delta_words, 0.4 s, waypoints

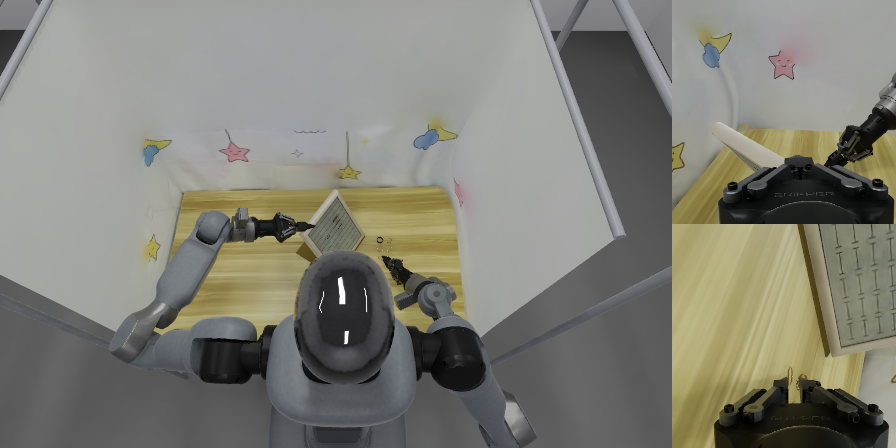R 166 1315 562, -41 58 70, -29 -81 50, 12. L -73 1119 589, 93 30 20, 20 2 -98, 0. Camera 1331, 0 88 47, 100 0 0

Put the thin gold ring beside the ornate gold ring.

R left 4 up 28 near 17 tipaway 1 ccw 1 open 1 L left 2 down 8 near 2 tipnear 1 tipleft 1
